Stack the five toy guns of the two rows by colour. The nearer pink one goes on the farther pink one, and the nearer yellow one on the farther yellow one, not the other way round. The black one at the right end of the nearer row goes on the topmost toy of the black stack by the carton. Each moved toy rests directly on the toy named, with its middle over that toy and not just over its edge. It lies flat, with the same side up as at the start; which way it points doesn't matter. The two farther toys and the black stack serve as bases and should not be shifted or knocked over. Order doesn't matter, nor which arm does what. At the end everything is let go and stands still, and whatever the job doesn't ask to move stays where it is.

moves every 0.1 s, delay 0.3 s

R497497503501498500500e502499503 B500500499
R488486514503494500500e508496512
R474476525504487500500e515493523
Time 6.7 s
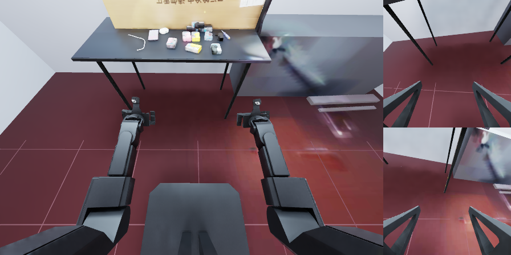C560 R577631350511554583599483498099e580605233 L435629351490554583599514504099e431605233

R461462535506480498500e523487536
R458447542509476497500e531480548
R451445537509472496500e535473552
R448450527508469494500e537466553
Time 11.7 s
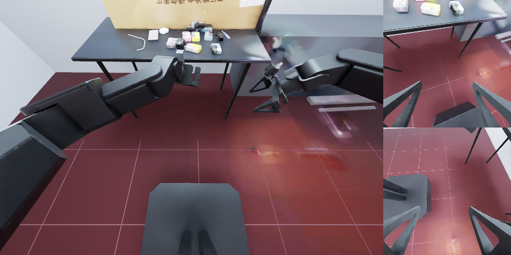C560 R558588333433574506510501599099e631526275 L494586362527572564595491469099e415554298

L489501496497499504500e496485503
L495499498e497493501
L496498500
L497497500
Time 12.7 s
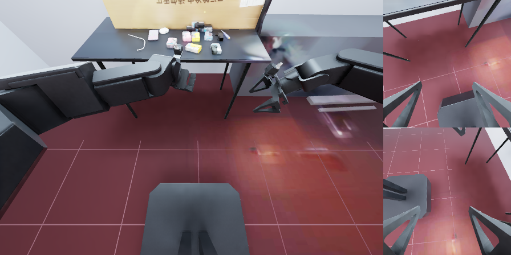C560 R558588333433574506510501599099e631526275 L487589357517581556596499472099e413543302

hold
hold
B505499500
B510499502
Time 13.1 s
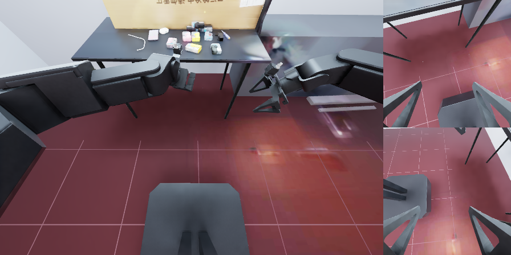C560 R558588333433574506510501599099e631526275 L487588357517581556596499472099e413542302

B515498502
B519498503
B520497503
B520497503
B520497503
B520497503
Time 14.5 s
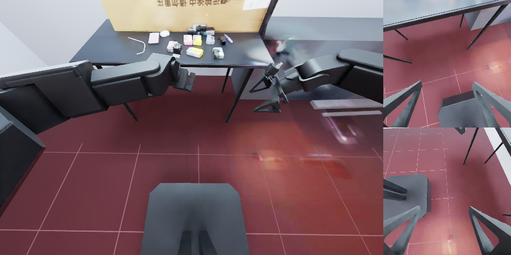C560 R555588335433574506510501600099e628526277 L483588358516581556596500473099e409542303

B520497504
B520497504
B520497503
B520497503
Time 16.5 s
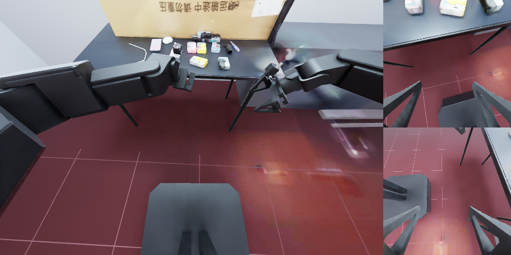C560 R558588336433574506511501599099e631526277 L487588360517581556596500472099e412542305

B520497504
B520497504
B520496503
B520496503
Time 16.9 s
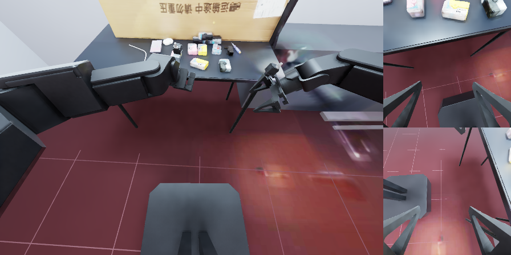C560 R559590332433574507511501599099e631528273 L487590356517581556596500472099e412544301

B520496503
B521497503
B521497504
B521497504
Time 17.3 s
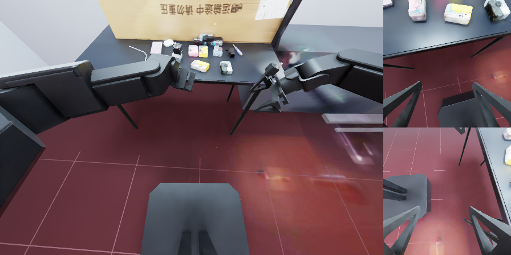C560 R559590334433574506510501600099e632528276 L487590358516581556596500473099e413544302

B520497504
B520497503
B520497503
B520496503
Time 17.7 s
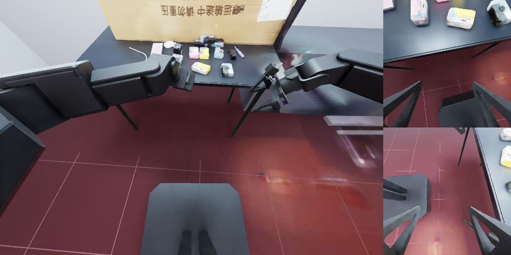C560 R563587335433574506510501599099e636525276 L492587359516581556596500473099e417541303

B520496503
B520496503
B520497504
B520497504
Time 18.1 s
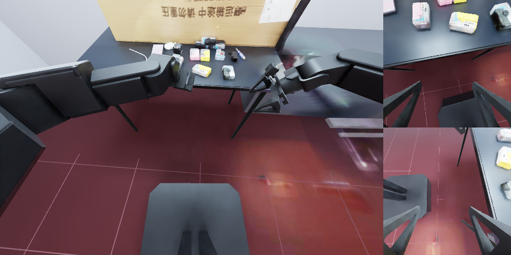C560 R558589333433574506510501600099e632527275 L487589357516581556596500473099e412543302

B520497504
B520497503
B520497503
B520497503
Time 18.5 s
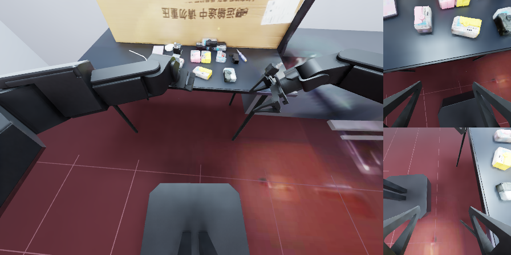C560 R560588334433574506510501600099e634526276 L489588358516581556596500473099e414542303

B520496503
B520496504
B520496504
B520497504
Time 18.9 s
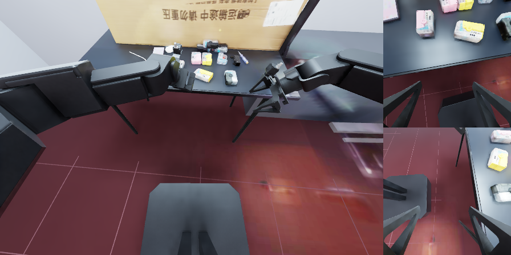C559 R557591335433574506510501600099e630529277 L485591359516581556596500473099e411544303

B520497503
B520497503
B521497503
B521497503
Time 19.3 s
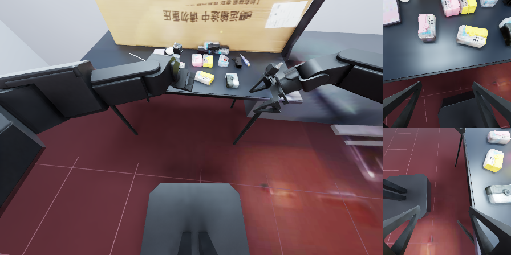C560 R557593331433574507511501599099e630531272 L486593355517581556596500472099e411547301

B521497503
B520497504
B520497504
B520497503
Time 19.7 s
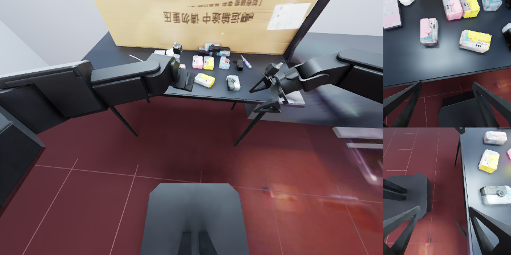C560 R560590333433574506510501599099e633528275 L488590357516581556596500473099e414544301

B520497503
B520497503
B520497503
B520497503
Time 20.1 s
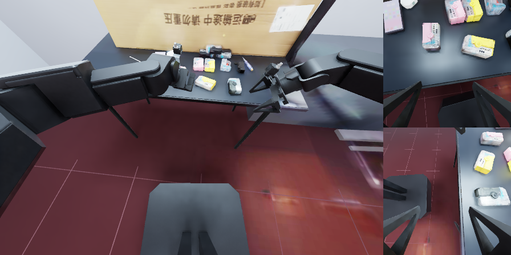C560 R556590334433574506509501600099e630528276 L485590357516581556596500473099e411544301

B520497504
B520497504
B520497503
B520497503
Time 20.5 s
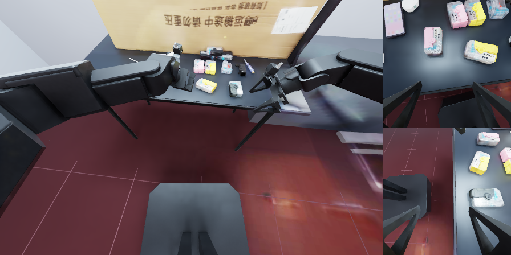C560 R559590331433574506510501599099e632528272 L488590355517581556596500472099e413544300

B520497503
B520497504
B520497504
B520497503
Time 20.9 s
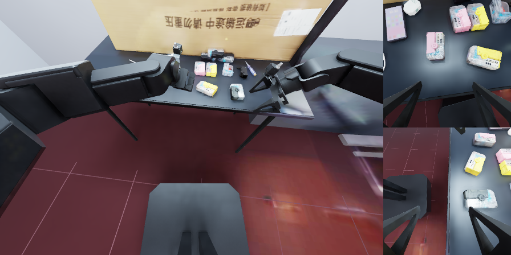C560 R558587332433574506510501599099e631525274 L487587356517581556596500472099e412541301

B520497503
B520497503
B520497503
B521497504
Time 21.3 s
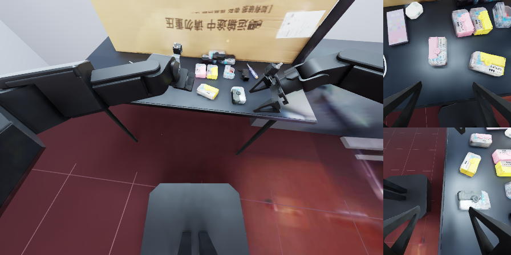C560 R559591330433574506510501600099e632529271 L487591353516581556596500473099e413544298

B521498504
B521498503
B520498503
B520498503
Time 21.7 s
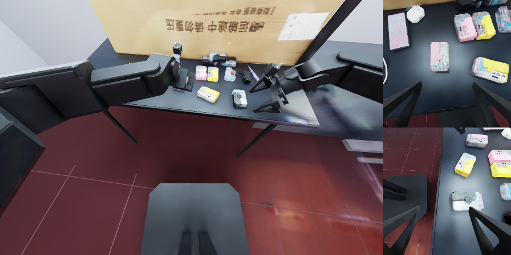C560 R557590334433574506509501600099e630528276 L485590357516581556596500473099e411544301

B520498503
B520498504
B520498504
B520499504
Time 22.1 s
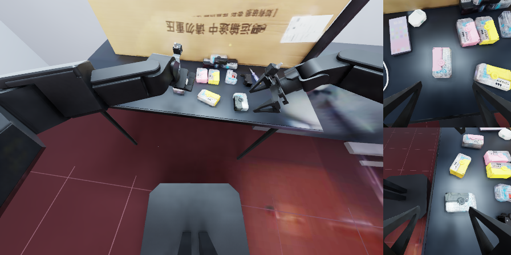C560 R559590336433574506510501599099e632528278 L487591360516581556596500472099e413544305

B520499503
B521499503
B521499503
B516499502
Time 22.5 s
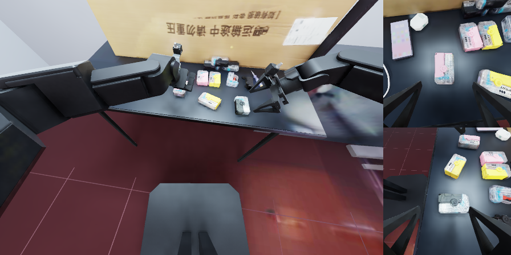C560 R559591332433574507511501599099e632529273 L488591356517581556596500472099e413544302

B511500502
B506500501
hold
hold
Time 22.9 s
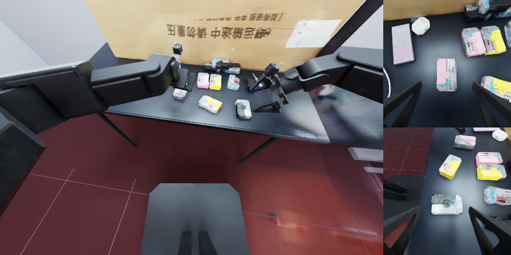C560 R559590333433574506509501600099e632528275 L487590356516581556596500473099e413544300

hold
R496506500
R493510500
R492514498
R491510497
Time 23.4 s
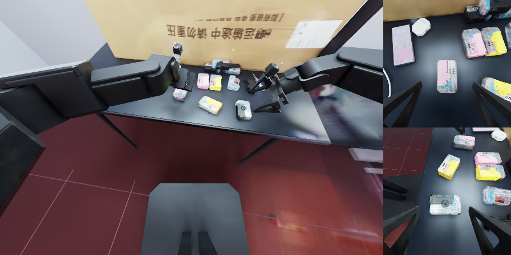C560 R558587329433574506510501600099e632525271 L487587352516581556596500473099e412541297

R492512495
R495514494
R495515494
R494515495
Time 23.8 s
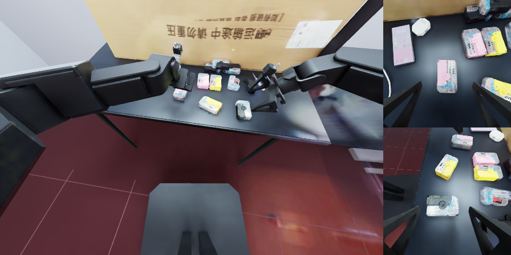C560 R557588330433574508510499599099e631526272 L487587352516581556596500473099e412541297

R494514496
R495514496
R496512496
R497509496
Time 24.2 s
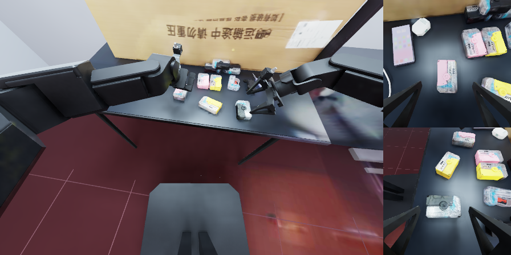C560 R557591330433574508510499599099e631527272 L487587352516581556596500473099e412541297

R497507497
R496507497
R497507497
R496507497
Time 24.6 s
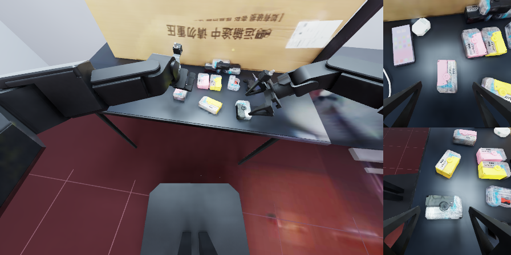C560 R556593330433574507510499599099e630528272 L487587352516581556596500473099e412541297

R497505497
R499502499
hold
hold
R498503499
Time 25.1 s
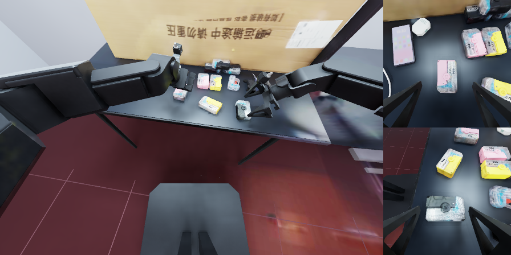C560 R556594329433574506510500600099e630529273 L487587352516581556596500473099e412541297

R497504498
R497503498
R497500499
R498499499
R498498499
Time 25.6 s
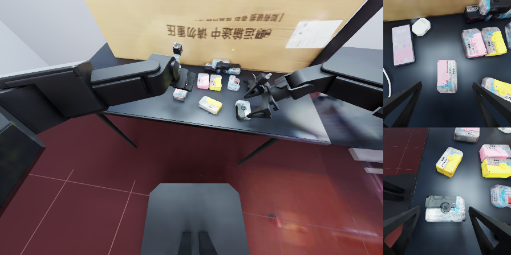C560 R556596329433574506510501599099e630529273 L487587352516581556596500473099e412541297

R499499499
R499499500
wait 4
R499501499
R498502499501498500500
R498506499
R498508500
R500509501
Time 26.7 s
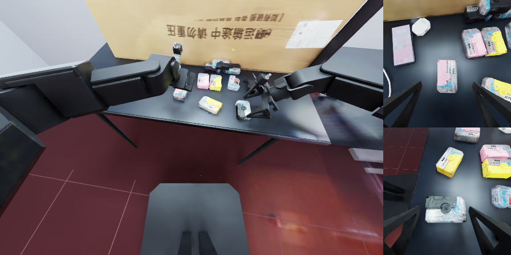C560 R555596329433574507510500600099e630530273 L487587352516581556596500473099e412541297

R502509502
R503506502
R503507502
R502508502
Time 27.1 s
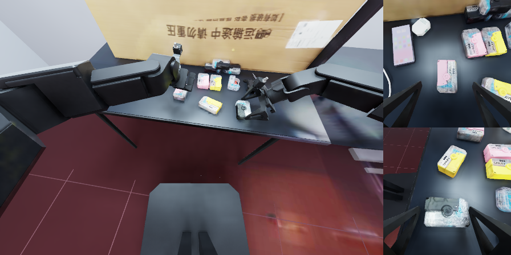C560 R554598328433574506508499600099e629531273 L487587352516581556596500473099e412541297

R502506503
R502504502
R503501503
R503501502
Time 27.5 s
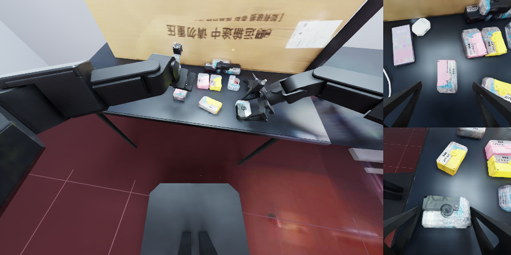C560 R554601328433574506508500600099e629532274 L487587352516581556596500473099e412541297

R502501502
R502501502
R502501501
hold
hold
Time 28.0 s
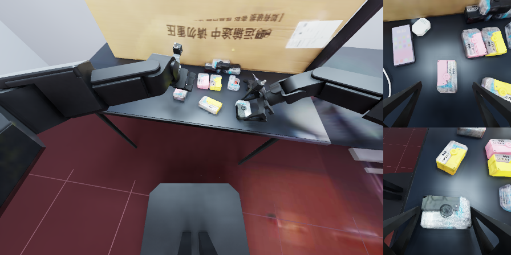C560 R554601328433574506508500600099e628532274 L487587352516581556596500473099e412541297

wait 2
R500500500500500500478
R501500500500501500478
R501500500500501500489
R500500499499500500489
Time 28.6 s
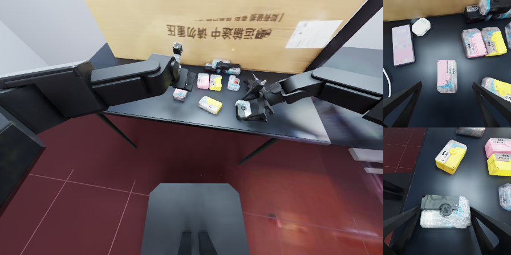C560 R554601329433574506508500600094e628532274 L487587352516581556596500473099e412541297

R500500499499500500489
R500491500
R500481500
R500468501
R500458502
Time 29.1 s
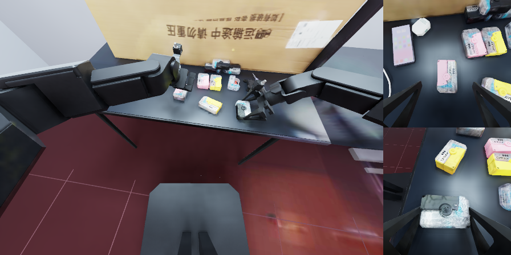C560 R554601329433574506509500600089e628532274 L487587352516581556596500473099e412541297

R504459505504499500490
R501467513503506500490
R496471520501513500490
R494479525502515499490
